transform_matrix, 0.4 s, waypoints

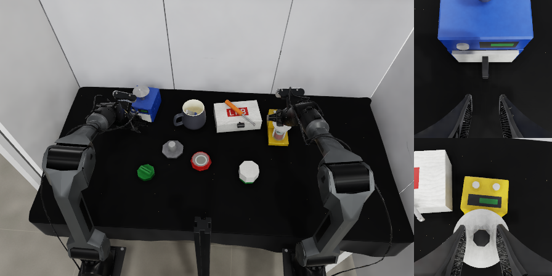R 443 -267 124, 59 3 -81, 6 -100 1, 30. L 457 265 61, 50 -9 -86, -18 -98 0, 27. Camera -243 -19 961, 58 1 -81, 2 -100 0
right matrix: 0.808 0.062 0.586 0.443 0.054 -0.998 0.031 -0.267 0.586 0.007 -0.810 0.124; gripper: 0.030
left matrix: 0.850 -0.178 0.496 0.457 -0.155 -0.984 -0.089 0.265 0.504 -0.001 -0.864 0.061; gripper: 0.027

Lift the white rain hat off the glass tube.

right matrix: 0.816 0.056 0.575 0.442 0.047 -0.998 0.031 -0.267 0.576 0.002 -0.817 0.119; gripper: 0.008
left matrix: 0.850 -0.178 0.496 0.457 -0.155 -0.984 -0.088 0.265 0.504 -0.002 -0.864 0.061; gripper: 0.026
